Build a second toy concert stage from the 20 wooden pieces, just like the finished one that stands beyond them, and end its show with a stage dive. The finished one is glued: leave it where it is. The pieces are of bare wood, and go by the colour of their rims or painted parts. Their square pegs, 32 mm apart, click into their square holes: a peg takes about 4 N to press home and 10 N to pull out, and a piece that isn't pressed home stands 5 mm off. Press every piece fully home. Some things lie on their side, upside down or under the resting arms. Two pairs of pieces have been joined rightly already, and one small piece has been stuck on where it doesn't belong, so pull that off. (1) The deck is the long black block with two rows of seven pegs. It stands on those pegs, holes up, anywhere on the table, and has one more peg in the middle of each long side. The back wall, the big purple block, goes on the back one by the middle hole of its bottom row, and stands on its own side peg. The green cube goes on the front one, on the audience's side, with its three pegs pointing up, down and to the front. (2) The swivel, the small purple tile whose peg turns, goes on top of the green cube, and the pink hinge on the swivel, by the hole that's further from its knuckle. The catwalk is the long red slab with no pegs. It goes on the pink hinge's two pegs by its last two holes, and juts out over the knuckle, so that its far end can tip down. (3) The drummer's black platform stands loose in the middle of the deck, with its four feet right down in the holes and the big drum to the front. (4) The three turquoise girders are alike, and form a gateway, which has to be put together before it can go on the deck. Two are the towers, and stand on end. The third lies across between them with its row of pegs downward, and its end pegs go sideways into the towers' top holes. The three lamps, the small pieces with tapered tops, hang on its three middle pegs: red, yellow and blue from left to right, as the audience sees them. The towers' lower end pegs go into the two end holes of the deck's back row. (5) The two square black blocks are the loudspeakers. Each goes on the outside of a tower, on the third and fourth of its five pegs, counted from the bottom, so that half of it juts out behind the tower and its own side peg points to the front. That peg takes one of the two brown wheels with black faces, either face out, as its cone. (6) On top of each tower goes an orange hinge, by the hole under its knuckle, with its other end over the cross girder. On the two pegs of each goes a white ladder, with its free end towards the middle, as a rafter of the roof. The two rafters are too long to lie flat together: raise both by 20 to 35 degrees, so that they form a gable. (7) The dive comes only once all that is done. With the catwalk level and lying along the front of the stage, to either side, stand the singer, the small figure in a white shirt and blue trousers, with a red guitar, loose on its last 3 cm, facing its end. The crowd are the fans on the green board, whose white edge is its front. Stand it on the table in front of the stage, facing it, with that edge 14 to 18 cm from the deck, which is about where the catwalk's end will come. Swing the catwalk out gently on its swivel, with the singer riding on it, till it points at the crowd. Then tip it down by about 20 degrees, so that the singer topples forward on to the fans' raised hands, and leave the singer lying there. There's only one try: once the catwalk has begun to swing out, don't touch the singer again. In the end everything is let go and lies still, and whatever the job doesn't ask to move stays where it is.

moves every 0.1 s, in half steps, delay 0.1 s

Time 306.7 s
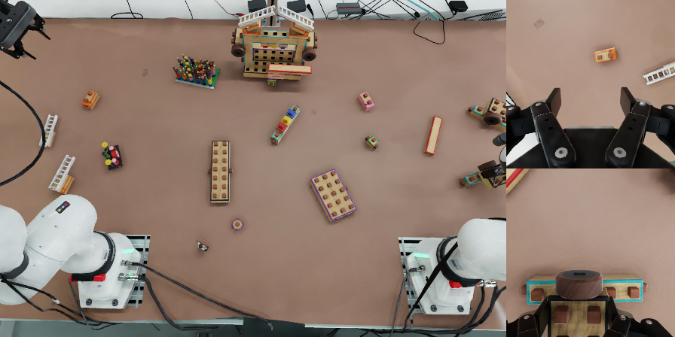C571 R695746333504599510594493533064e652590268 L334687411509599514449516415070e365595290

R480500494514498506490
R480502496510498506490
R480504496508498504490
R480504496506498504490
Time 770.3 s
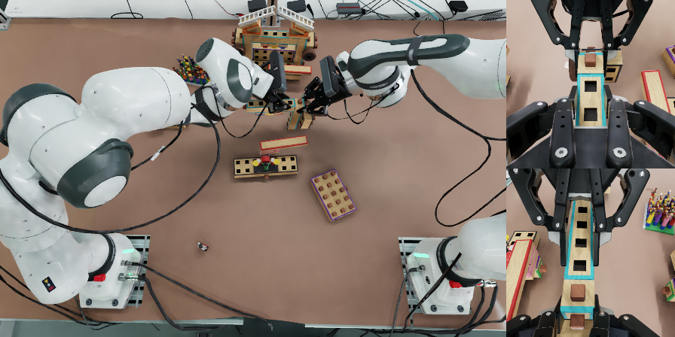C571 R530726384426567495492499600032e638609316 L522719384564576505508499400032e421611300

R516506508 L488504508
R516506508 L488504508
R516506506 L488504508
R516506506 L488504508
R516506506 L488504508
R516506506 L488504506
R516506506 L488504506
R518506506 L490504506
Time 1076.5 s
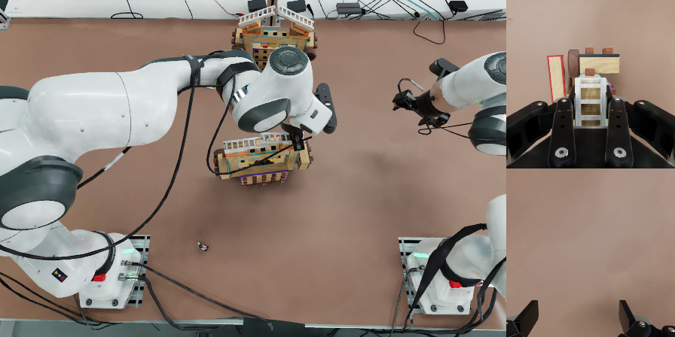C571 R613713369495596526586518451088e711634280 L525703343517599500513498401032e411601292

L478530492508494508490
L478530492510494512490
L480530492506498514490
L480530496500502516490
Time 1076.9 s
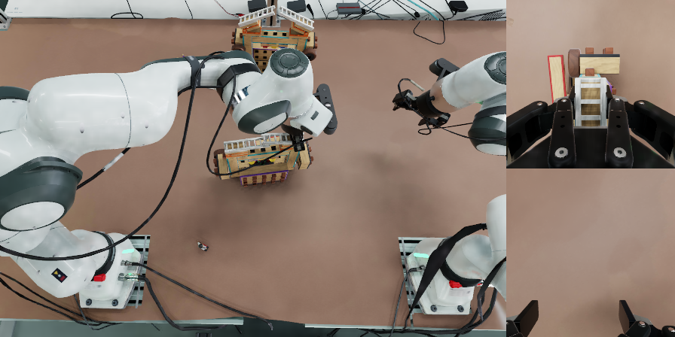C571 R613713369495596526586518451088e711634280 L525703342517599501513499401032e411601291

L476530500496502514490
L476530500494502510490
L476530498496500510490
L478530496498498508490
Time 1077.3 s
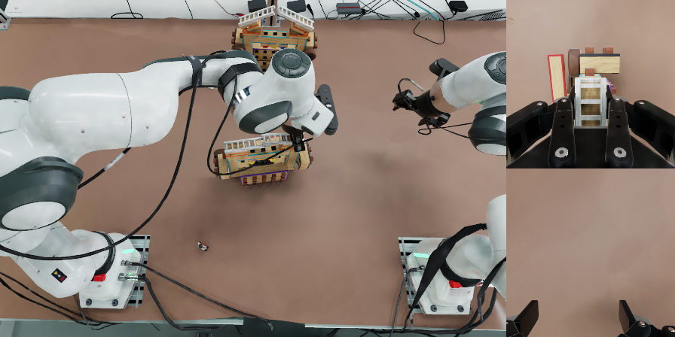C571 R613713369495596526586518451088e711634280 L525703343516599501513499401032e411601292

L486518496500498506490
L494508498
L498500500
L504492502500498504490
L504492502
L504492502
L504492502
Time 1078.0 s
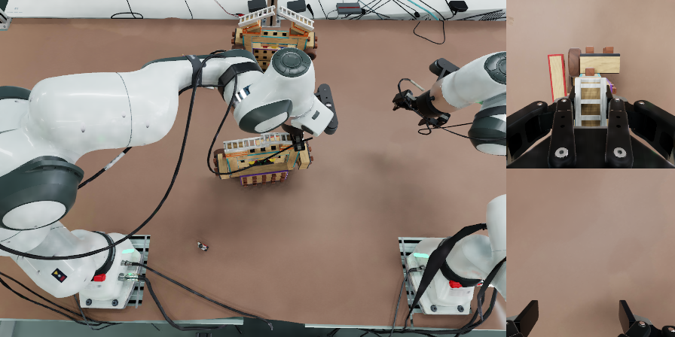C571 R613713369495596526586518451088e711634280 L525703343516599501513499401032e411602292

L504492502
L504492500
L504492502
L504494500
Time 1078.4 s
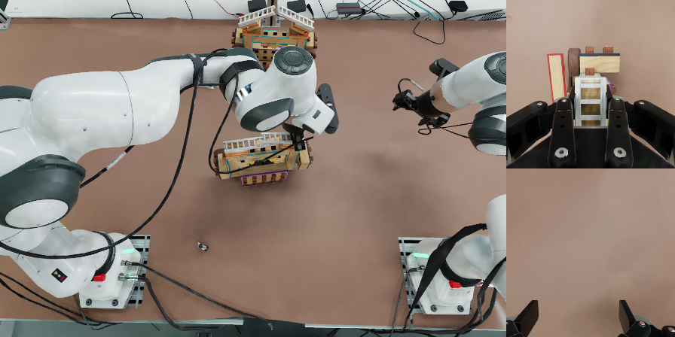C571 R613713369495596526586518451088e711634280 L525703343514599500513498401032e412602292

L502494502
L502494502
L500494504
L500494504
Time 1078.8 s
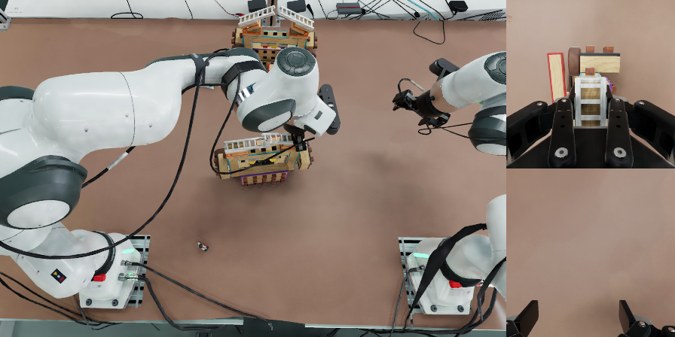C571 R613713369495596526586518451088e711634280 L526702342514599501513499401032e412602292

L500494504
L500494504
L502496502502500508490
L502498502500500518490
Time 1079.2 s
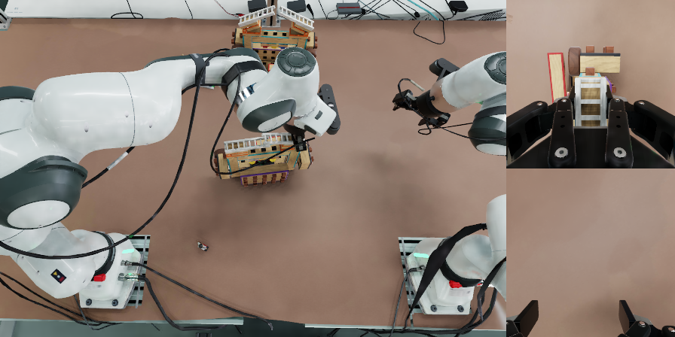C571 R613713369495596526586518451088e711634280 L526702343513599501514499401032e413603292

L504498500498500524490
L504498502496502526490
L506500506496502526490
L506500508496502524490
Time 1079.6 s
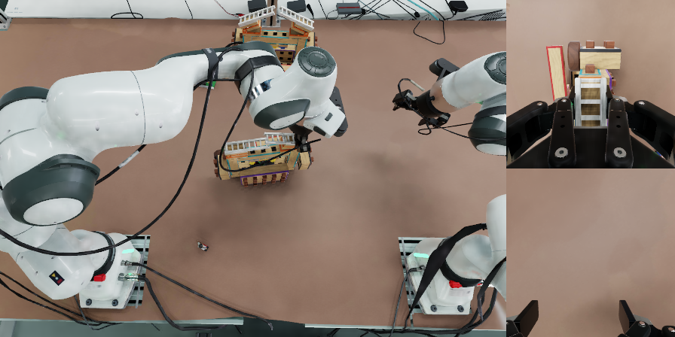C571 R613713369495596526586518451088e711634280 L526702342500600501514501401032e418606295

L506500506496502520490
L504500506496502516490
L502500504496502512490
L502500502498502510490
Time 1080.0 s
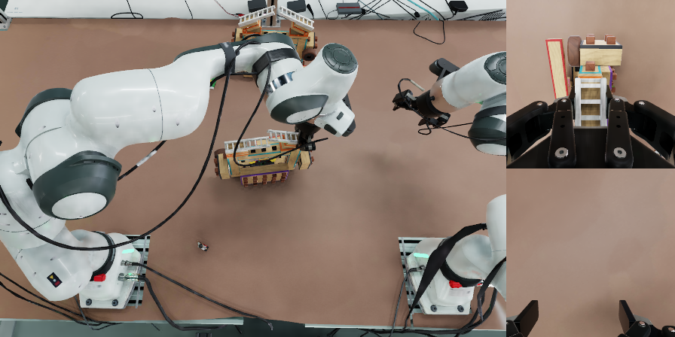C571 R613713369495596526586518451088e711634280 L526702342492600499514500401032e423610297

L502500502498502506490
hold
hold
hold
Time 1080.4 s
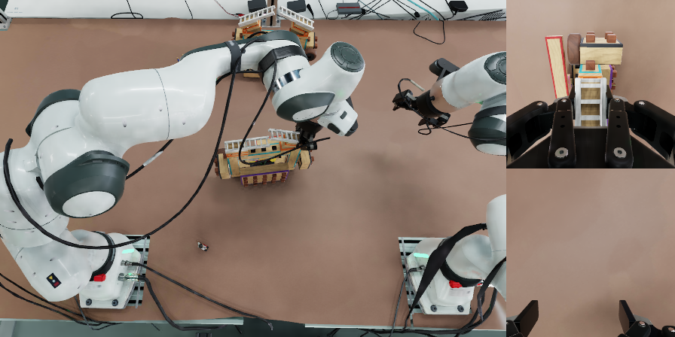C571 R613713369495596526586518451088e711634280 L526702343489599499514500401032e425612298

hold
hold
hold
hold
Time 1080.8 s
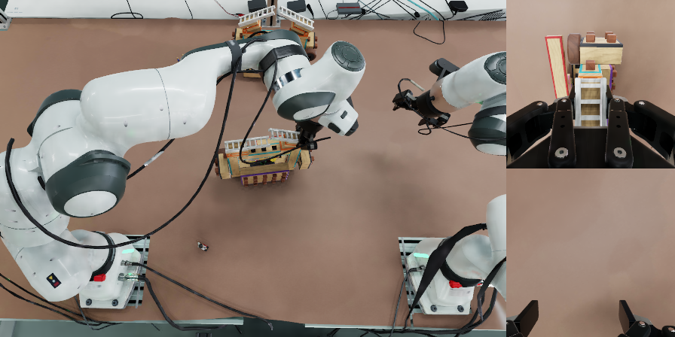C571 R613713369495596526586518451088e711634280 L526702343489599498514500401032e425613298

L500500500500502500519
L500500500500502500519
L500500500500502500519
L498502500500502500512
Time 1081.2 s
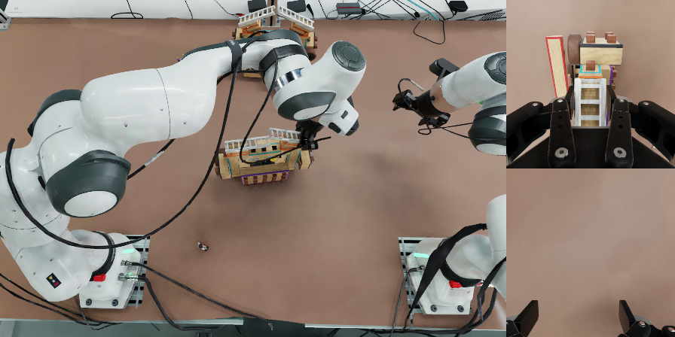C571 R613713369495596526586518451088e711634280 L527701343489599499514500401044e425613298

L492508498
L488512498
L488512500
L488510500
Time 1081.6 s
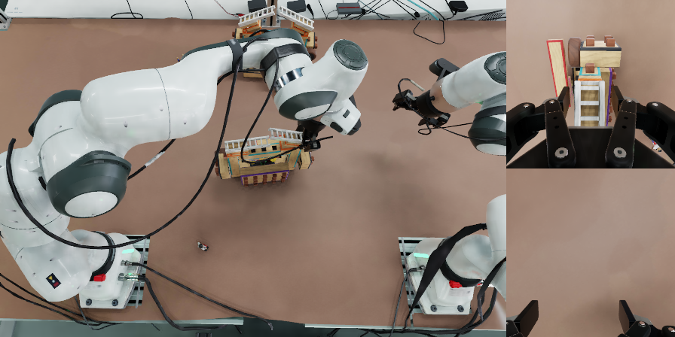C571 R613713369495596526586518451088e711634280 L528701343490599499514500401051e425613298

L488506500
L490502500
L490500500
L492498500
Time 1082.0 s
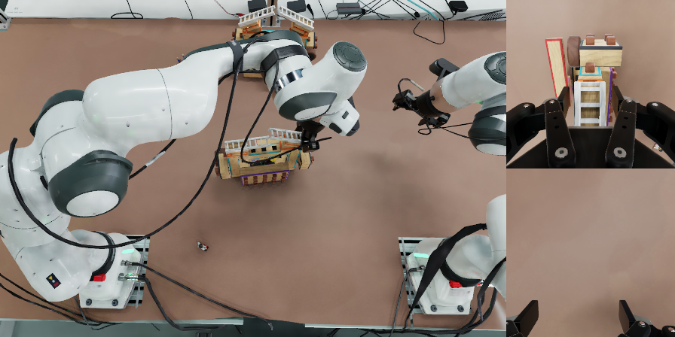C571 R613713369495596526586518451088e711634280 L527702343489599499513500401051e426613298

L494496498
L496496498
L496494496
L498494498
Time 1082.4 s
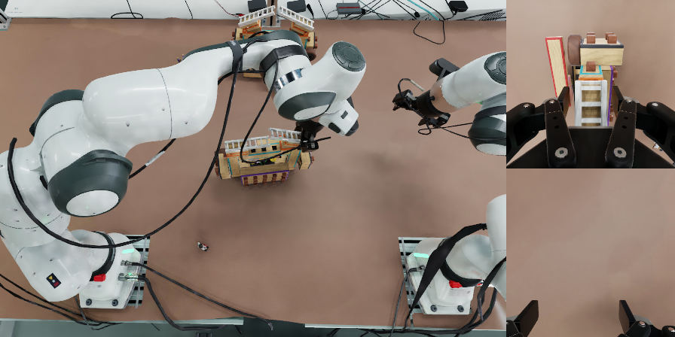C571 R613713369495596526586518451088e711634280 L527703343488599498513500401051e425613298

L498496498
hold
hold
hold
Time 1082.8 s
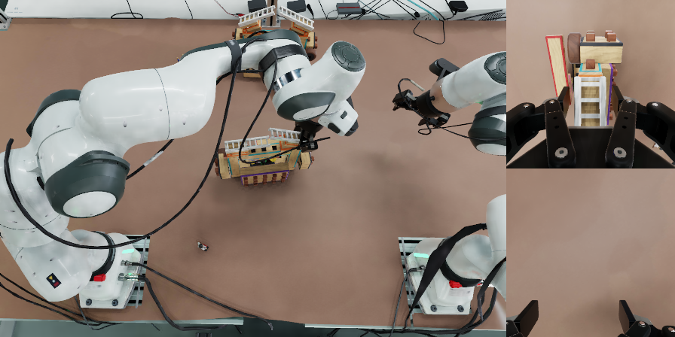C571 R613713369495596526586518451088e711634280 L526702343488599499513500401051e425612298

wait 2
L504500500
L504500500
L504500500
L504500500
L504494500
L504486500
L506474500
L508462500
L508456500
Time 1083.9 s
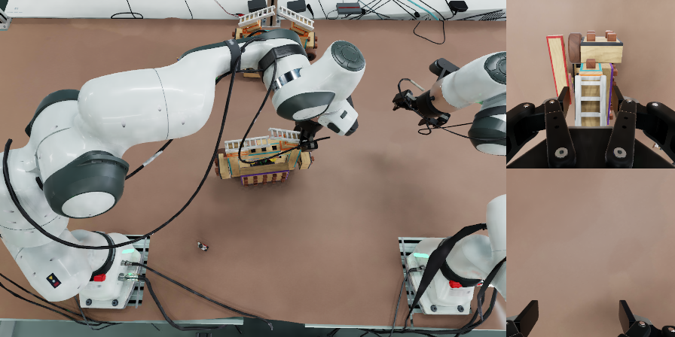C571 R613713369495596526586518451088e711634280 L526700343489599500513501401051e424612298

L506454498
L506460498
L506466498
L506474496
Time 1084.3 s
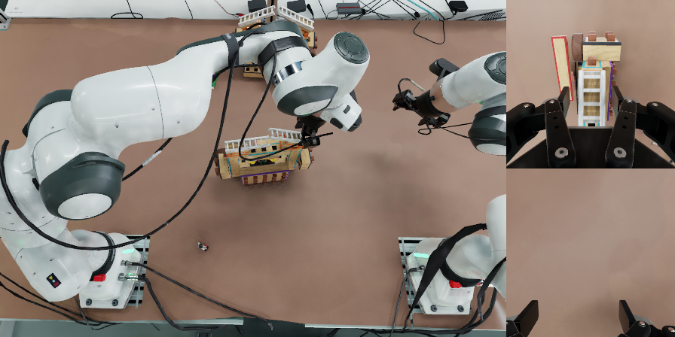C571 R613713369495596526586518451088e711634280 L527695343490599500513501401051e424611297

L506480496
L506486496
L504490496
L504492496
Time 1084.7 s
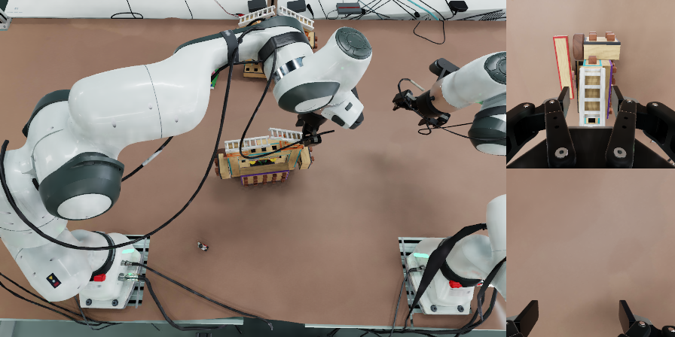C571 R613713369495596526586518451088e711634280 L527693344490599500514502401051e424611297

L504492494
L504492494
L506494496
L508498496
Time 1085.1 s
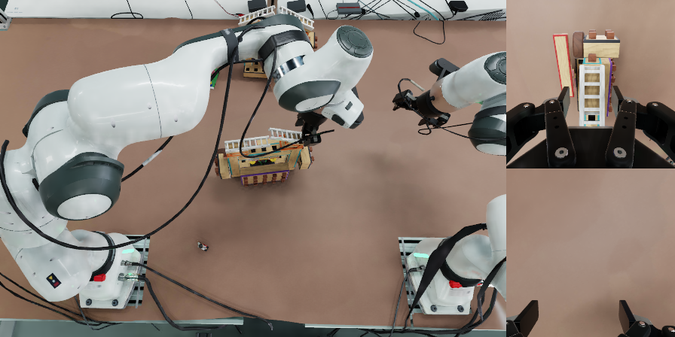C571 R613713369495596526586518451088e711634280 L526692343489599500513501401051e424611297

L510504498
L508508498
L506508500
L502504500
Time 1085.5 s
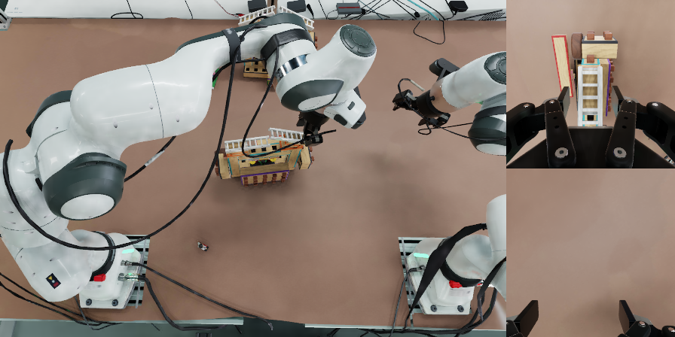C571 R613713369495596526586518451088e711634280 L527692343488599499513501401051e425612297

hold
L498496500
L498496498
L498496498
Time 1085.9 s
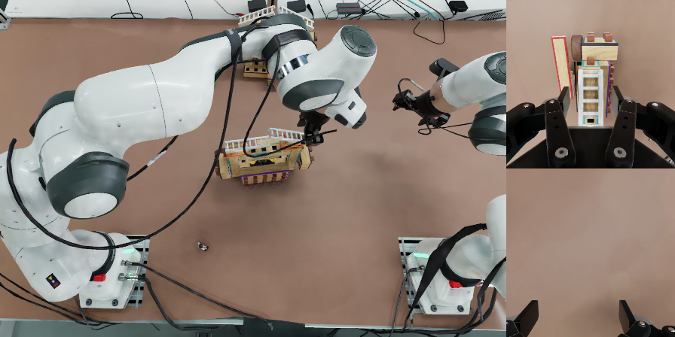C571 R613713369495596526586518451088e711634280 L528692343489599499513500401051e426613298

L496498498
L496498500
L496498500
L496498500
L496498498
L498498498
L498472498500500500504
L500448500
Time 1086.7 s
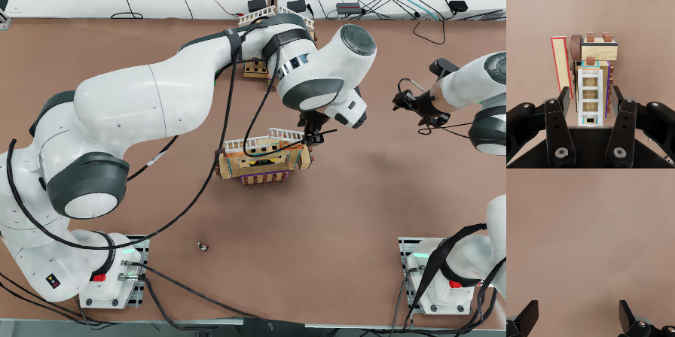C571 R613713369495596526586518451088e711634280 L528692343489599498513500401051e425613297

L496406500
L494374502
L460370498500500502500
L430378493500500506500
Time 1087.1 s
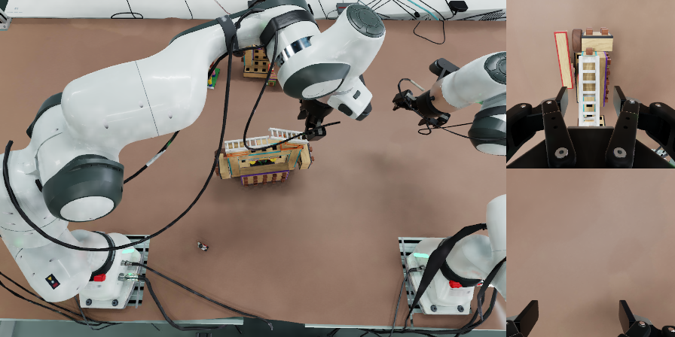C571 R613713369495596526586518451088e711634280 L526679342488599498513500401055e424611296

L390420489500500510500
L362456487500500512500
L346516485498498516500
L336564483498498518500
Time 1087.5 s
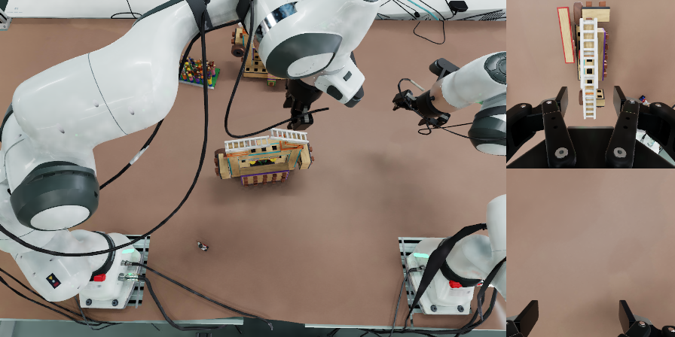C571 R613713369495596526586518451088e711634280 L513664341484599498512500401055e418605292

L362610483500498516500
L394638485502500510500
L426640485
L444630488
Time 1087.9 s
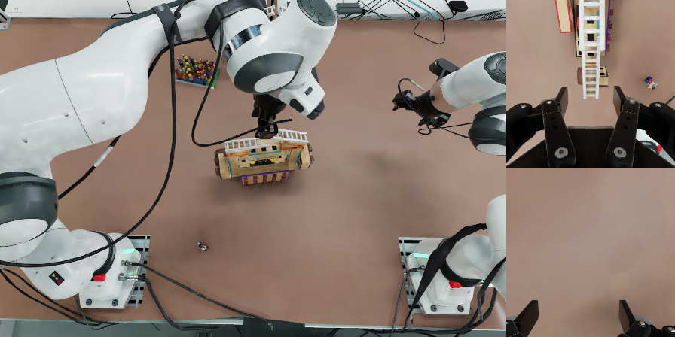C571 R613713369495596526586518451088e711634280 L495676339476597496513499401055e407598286

L458602492
L468576494
L478544498
L484522498
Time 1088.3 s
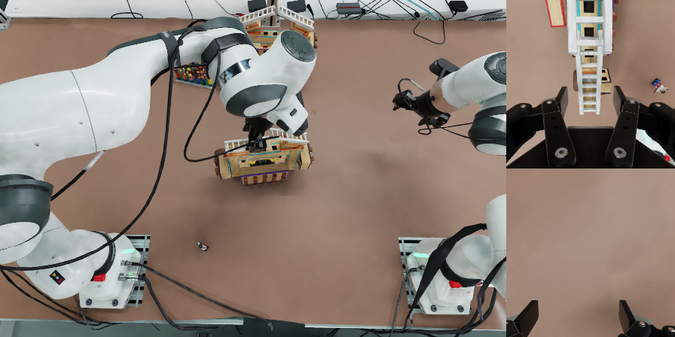C571 R613713369495596526586518451088e711634280 L489691338474596495513499401055e405597284

L490508500
L492504500
L494506500
L494508500
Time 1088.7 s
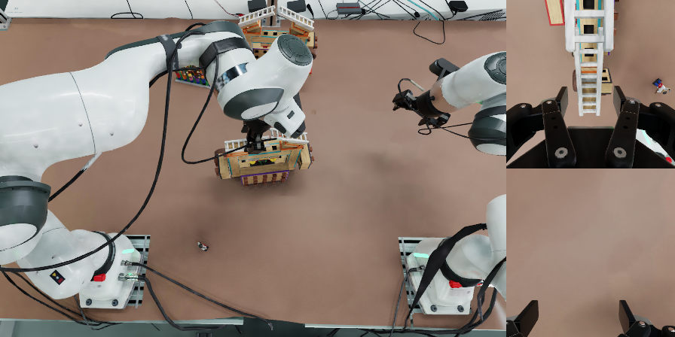C571 R613713369495596526586518451088e711634280 L489692338474597496513499401055e405596284

L494508500
L496506498
hold
hold
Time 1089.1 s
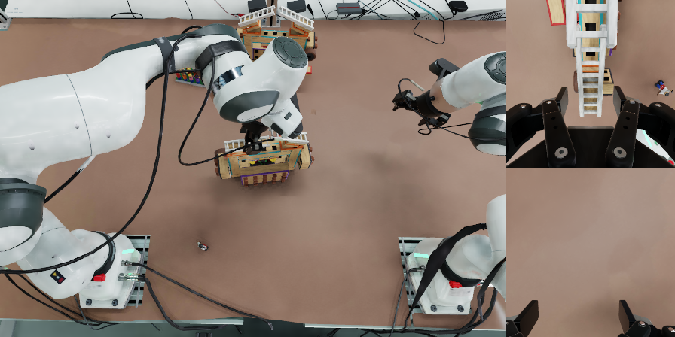C571 R613713369495596526586518451088e711634280 L488694338476597497513500401055e403596283

hold
hold
hold
hold
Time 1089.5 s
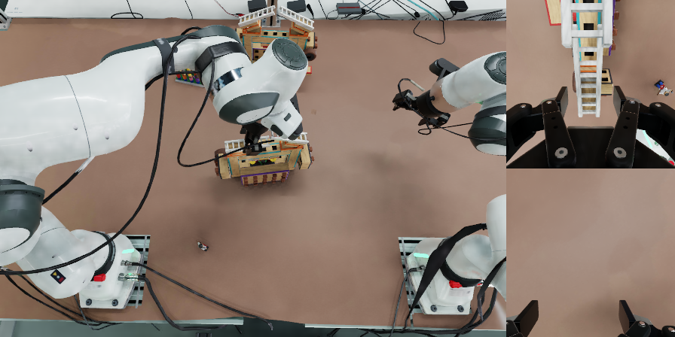C571 R613713369495596526586518451088e711634280 L488693337476597497513500401055e403596282

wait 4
L498516502
L494532502
L490546502
L486556500
L486550500
L490544502
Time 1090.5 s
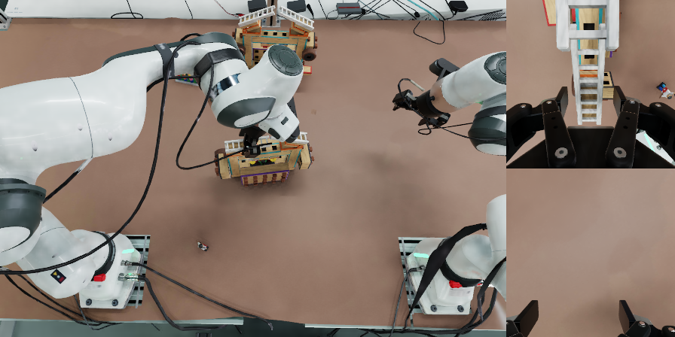C571 R613713369495596526586518451088e711634280 L487699337476597497513500401055e403596283

L494528502
L498518504
L500510504
L500508506
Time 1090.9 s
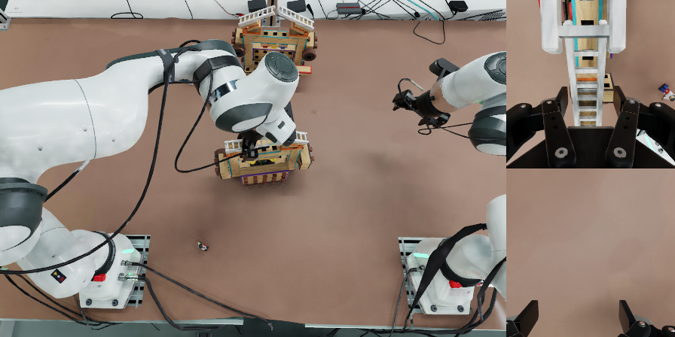C571 R613713369495596526586518451088e711634280 L485702337476597497513500401055e403596283

L500508506
L500508506
L500508506
L500508504
L500506506
L500502506
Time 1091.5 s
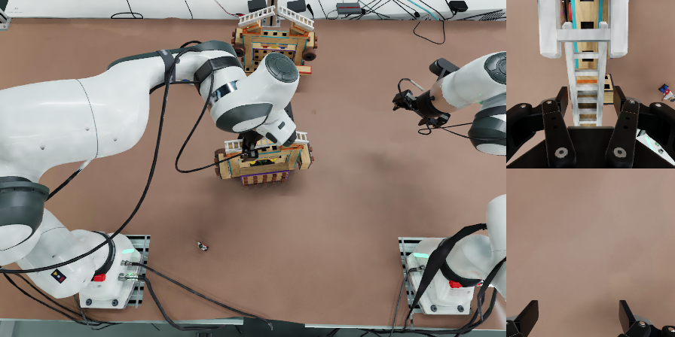C571 R613713369495596526586518451088e711634280 L486703337476597496513499401055e403596283

L498498506
L500496504
hold
hold
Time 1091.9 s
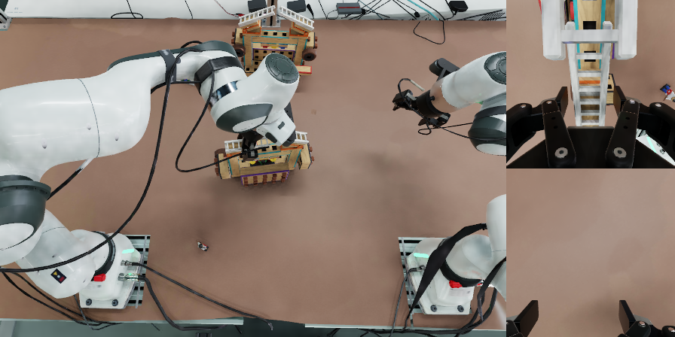C571 R613713369495596526586518451088e711634280 L485703337476597497512500401055e404596284

hold
L502496500
L502496498
L502496498
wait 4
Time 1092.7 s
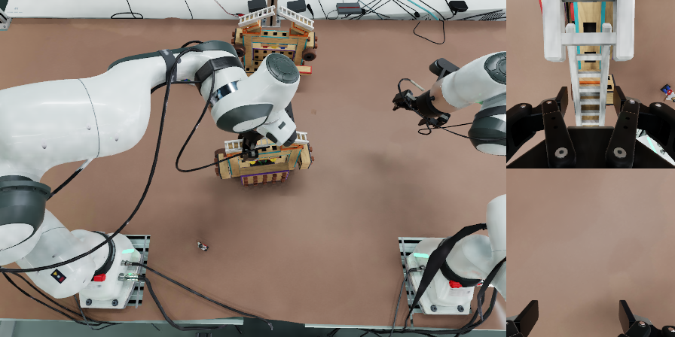C571 R613713369495596526586518451088e711634280 L486703337476597497512500401055e404596284

hold
L498500500500498500460
L498500500500500500460
L498500500500500500460
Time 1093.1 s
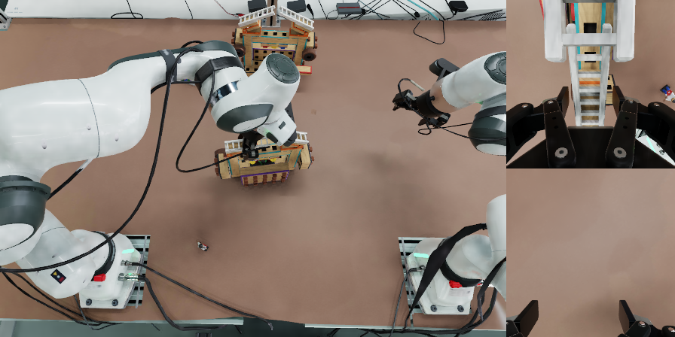C571 R613713369495596526586518451088e711634280 L486703338476597497513500401038e404596284

L498500498500500500462
L498500498500500500468
L498500498500500500468
L498500498500500500468
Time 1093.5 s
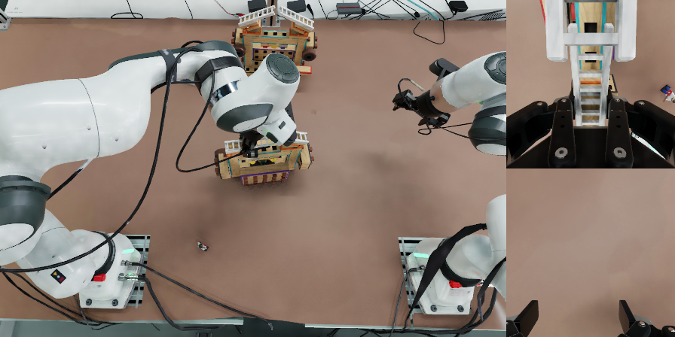C571 R613713369495596526586518451088e711634280 L486703338476597497513500401032e403596282

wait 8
L498496498500500490490
L498492498502500480490
L496490498504500470490
L496488498502500464490
L494486498502502460490
L494486498502502460490
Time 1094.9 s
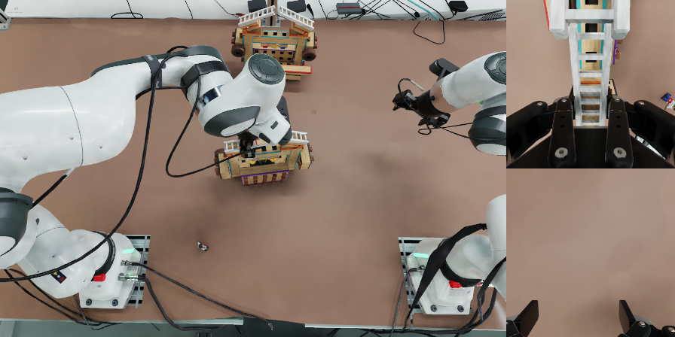C571 R613713369495596526586518451088e711634280 L486702338489599500514502401032e398593277

L494488498502502462490
L494488498502502466490
L494490498502502468490
L494490498500502470490
